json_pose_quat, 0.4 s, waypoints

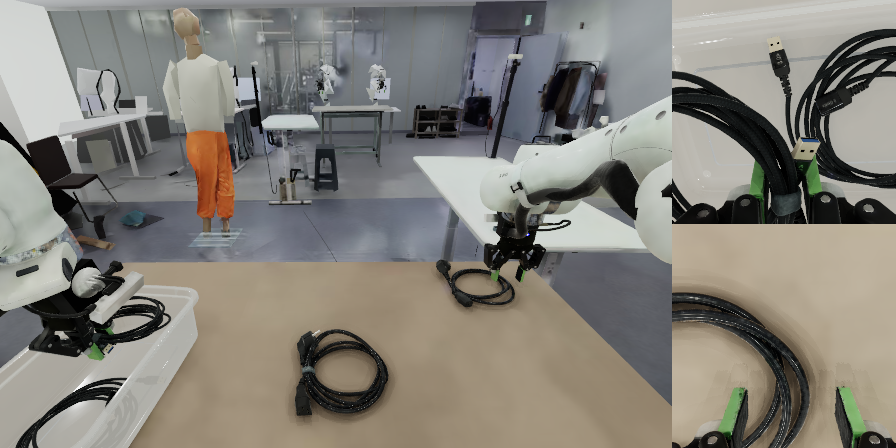R 709 -479 25, -1 -1 -100, -2 -100 1, 55. L 407 358 101, 12 -6 -99, -98 15 -13, 20. Camera 25 -32 507, 90 0 -43, 0 -100 0
{"right": {"position": [0.709, -0.479, 0.025], "rotation": [0.003, 1.000, -0.012, -0.003], "gripper": 0.055}, "left": {"position": [0.407, 0.358, 0.101], "rotation": [0.027, -0.648, 0.758, -0.063], "gripper": 0.020}}

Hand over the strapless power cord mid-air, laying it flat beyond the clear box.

{"right": {"position": [0.709, -0.478, 0.013], "rotation": [0.003, 1.000, -0.012, -0.002], "gripper": 0.015}, "left": {"position": [0.408, 0.358, 0.051], "rotation": [0.028, -0.648, 0.758, -0.065], "gripper": 0.000}}
